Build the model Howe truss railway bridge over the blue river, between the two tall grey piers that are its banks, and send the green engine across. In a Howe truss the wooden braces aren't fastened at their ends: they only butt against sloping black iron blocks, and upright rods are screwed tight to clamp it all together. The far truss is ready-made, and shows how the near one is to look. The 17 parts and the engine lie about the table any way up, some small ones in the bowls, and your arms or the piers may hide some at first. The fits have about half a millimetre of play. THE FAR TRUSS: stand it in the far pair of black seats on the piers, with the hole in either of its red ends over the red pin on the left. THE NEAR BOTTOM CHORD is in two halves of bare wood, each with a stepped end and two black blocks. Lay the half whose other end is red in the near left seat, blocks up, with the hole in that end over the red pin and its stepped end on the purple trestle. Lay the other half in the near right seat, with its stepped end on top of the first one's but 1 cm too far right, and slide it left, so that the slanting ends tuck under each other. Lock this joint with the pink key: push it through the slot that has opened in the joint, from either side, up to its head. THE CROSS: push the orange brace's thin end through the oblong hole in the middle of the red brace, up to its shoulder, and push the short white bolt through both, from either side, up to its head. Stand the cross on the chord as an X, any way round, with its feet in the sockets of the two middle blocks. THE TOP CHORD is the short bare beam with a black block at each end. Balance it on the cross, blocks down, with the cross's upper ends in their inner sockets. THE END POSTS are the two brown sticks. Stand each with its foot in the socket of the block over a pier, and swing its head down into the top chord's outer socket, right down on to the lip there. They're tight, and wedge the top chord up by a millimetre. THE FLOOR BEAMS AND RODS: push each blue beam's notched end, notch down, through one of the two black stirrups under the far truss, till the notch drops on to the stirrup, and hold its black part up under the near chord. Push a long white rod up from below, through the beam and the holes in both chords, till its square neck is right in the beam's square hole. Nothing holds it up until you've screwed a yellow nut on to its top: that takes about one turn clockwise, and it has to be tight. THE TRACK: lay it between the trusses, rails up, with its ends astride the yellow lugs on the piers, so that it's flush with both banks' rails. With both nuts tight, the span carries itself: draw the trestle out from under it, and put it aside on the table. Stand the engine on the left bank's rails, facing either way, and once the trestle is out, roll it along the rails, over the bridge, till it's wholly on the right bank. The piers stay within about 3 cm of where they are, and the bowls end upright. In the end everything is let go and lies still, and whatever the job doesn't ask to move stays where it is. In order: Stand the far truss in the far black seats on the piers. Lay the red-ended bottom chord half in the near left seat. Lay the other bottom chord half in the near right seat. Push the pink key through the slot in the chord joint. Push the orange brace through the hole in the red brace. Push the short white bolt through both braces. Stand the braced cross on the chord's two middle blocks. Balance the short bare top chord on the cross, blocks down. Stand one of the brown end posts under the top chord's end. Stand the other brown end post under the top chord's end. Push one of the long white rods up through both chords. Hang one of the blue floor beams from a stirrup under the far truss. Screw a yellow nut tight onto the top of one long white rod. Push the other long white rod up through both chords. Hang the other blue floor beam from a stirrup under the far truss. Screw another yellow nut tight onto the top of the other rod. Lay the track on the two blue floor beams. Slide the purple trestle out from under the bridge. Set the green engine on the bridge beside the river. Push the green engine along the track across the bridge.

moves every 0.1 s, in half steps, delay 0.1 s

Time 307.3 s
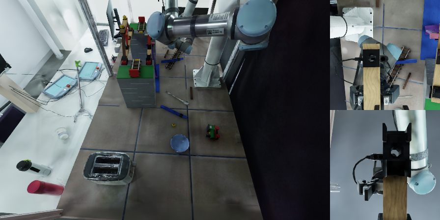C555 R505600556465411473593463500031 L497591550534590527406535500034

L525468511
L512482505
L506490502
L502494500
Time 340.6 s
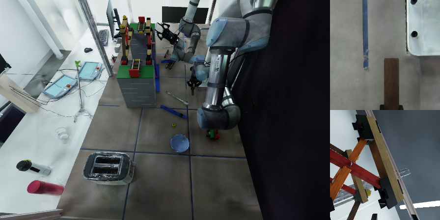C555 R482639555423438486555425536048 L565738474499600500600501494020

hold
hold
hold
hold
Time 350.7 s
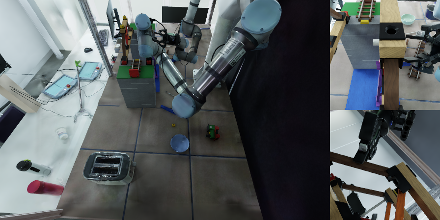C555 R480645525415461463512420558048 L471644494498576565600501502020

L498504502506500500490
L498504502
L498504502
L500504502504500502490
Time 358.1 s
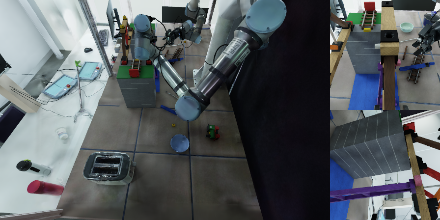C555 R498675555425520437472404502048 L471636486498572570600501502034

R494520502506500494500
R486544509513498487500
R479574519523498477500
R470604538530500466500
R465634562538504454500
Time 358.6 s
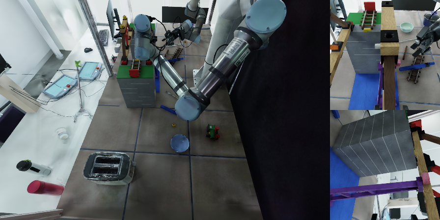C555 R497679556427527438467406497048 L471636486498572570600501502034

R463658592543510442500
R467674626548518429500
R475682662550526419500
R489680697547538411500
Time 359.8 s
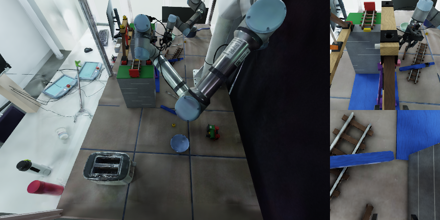C555 R498727612475596489403474499048 L471636486498572570600501502034

R567514629513560449500
R551506589508546464500
R535502556505530476500
R520500531503518486500
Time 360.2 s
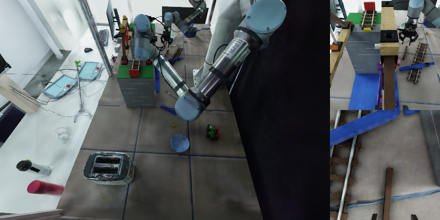C555 R506730629496600499403496524048 L471636486498572570600501502034

R511500515502508494500
R504500508
hold
hold
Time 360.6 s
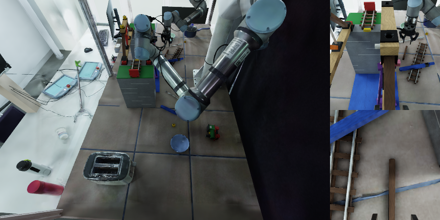C555 R508730632500600500404500529048 L471636486498572570600501502034

hold
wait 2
R498512496500500500488
R498524492500500500488
R495536490500500500488
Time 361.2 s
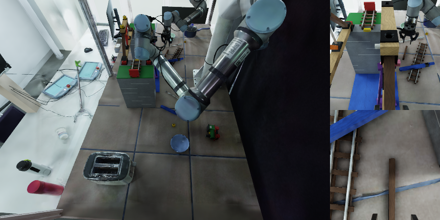C555 R508730632500600500404500529048 L471636486498572570600501502034

R497538488
R497542488500500498494
R497544488
R497546488
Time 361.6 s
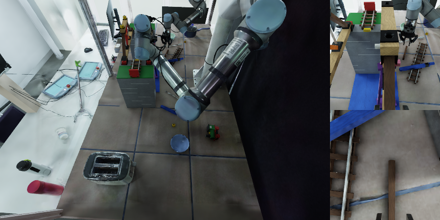C555 R507734631500600500404500529036 L471636486498572570600501502034

R497548488
R497550488
R497542490
R499544490
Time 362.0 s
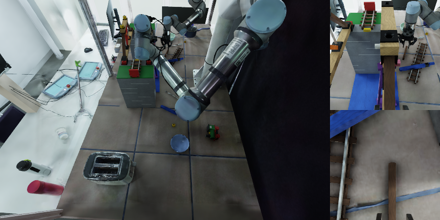C555 R507740630500600500404500529036 L471636486498572570600501502034

R500544492
R500548494
R500542494
R500544496
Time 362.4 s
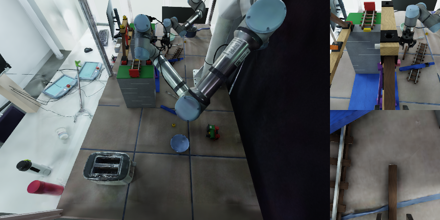C555 R507744629500600500404501529036 L471636486498572570600501502034

R500544496
R502536498
R502534498
R502530498
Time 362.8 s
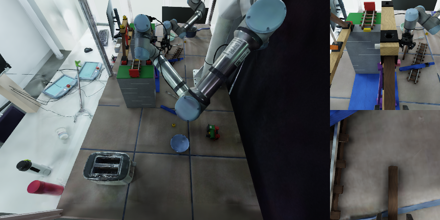C555 R507749629500600500404501529036 L471636486498572570600501502034

R502522498
R502516498
R502510500
R502506500
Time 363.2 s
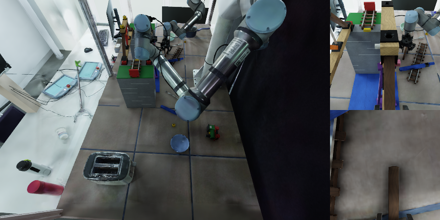C555 R507752628500600500404501529036 L471636486498572570600501502034

R500504500
hold
R500500500500500500464
R500500500500500500464
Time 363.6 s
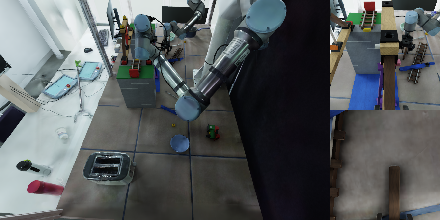C555 R507753628501600500404501529036 L471636486498572570600501502034

R500498500500500500464
hold
R500498500500500500473
R500498500500500500486
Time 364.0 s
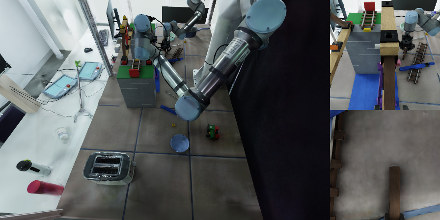C555 R507753628501600500404501529014 L471636486498572570600501502034

R500498500500500500486
R500498500500500500486
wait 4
R500488500
R500476500
R500478500
R500470500
R500466500
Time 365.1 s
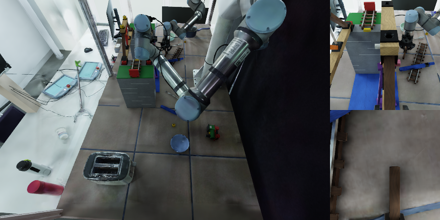C555 R507750628501600500404501529014 L471636486498572570600501502034

R500460500
R500454500
R500460500
R500458500
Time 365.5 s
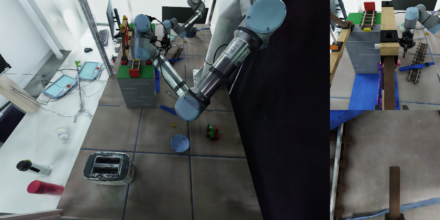C555 R507745628501600500404501529014 L471636486498572570600501502034

R500458500
R500456500
R500458500
R500468500
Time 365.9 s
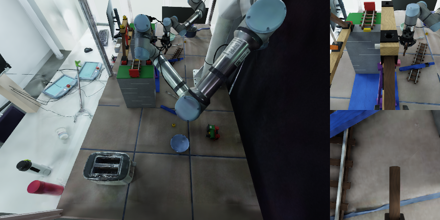C555 R507740628501600500404501529014 L471636486498572570600501502034

R500480500
R500488500
R500494500
hold
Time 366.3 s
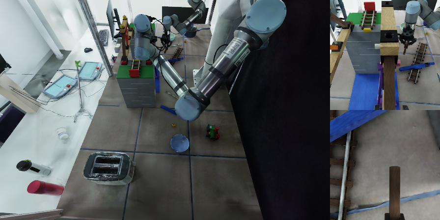C555 R507738629501600500404501529014 L471636486498572570600501502034

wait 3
L518482505502498500500
L557442515504496498500
L597404521504492498500
L607396518504492498500
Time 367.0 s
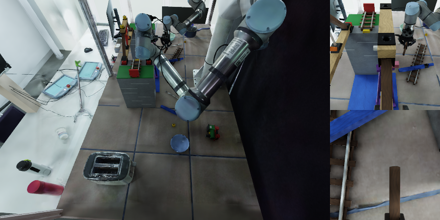C555 R507737629501600500404501529014 L475632487498571570600501503034

L587414511504494500500
L558444505
L532468502
L514484499
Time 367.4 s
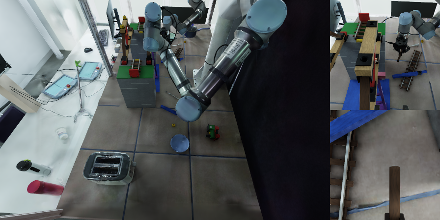C555 R507737629501600500404501529014 L485623489496570571600500505034

L506492500
L502496498
hold
hold
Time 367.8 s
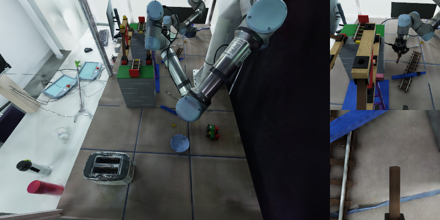C555 R507737628501600500404501529014 L486622489496570572600500505034

hold
L497508510500498498500
L496528536506492498500
L498554574512484493500
L504580618521476489500
L514596651531468484500
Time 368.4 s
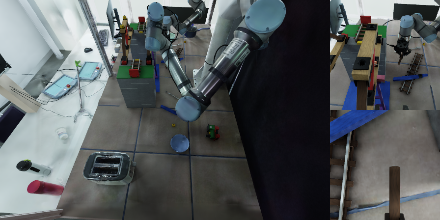C555 R507737628501600500404501529014 L486625494493568573600499510034

L530600673539464478500
L544592674545464474500
L551576657545466472500
L547556624537474474500
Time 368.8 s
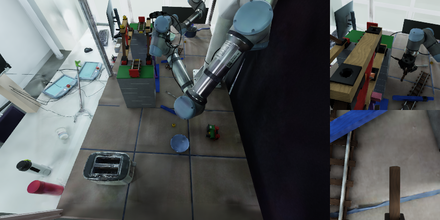C555 R507737629501600500404501529014 L488635511488558581597490522034

L535538582527482480500
L523524549515490487500
L513514525508494494500
L507510514
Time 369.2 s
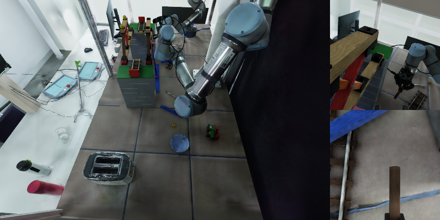C555 R507737629501600500404501529014 L492640523485548586593478529034

L504506508
L504504506
L504502504
hold
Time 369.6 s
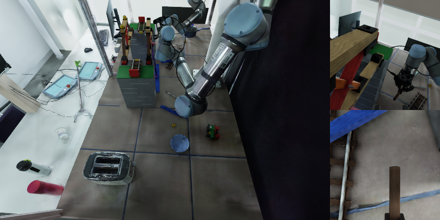C555 R507737629501600500404501529014 L493641524484548586593478529034

hold
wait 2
R498496496500498504490
R493480486501496510490
R484454471503492522490
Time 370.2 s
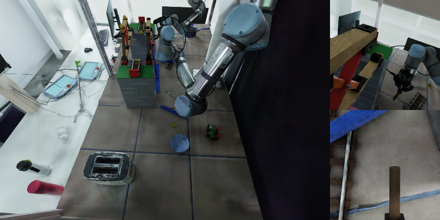C555 R507737628500600500404500529014 L493641524484548586593477529034

R475420451504488536490
R466382432505484548490
R461342418503484560490
R461302408500484570490
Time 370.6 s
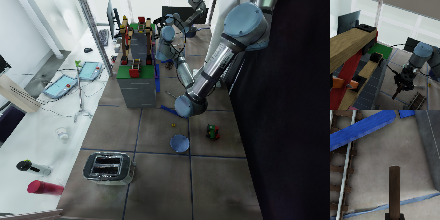C555 R503727622485599502404485524014 L493641524485548586593477529034

R463266404496486578490
R474310425495490560490
R478288431491492563490
R487272437490494565490
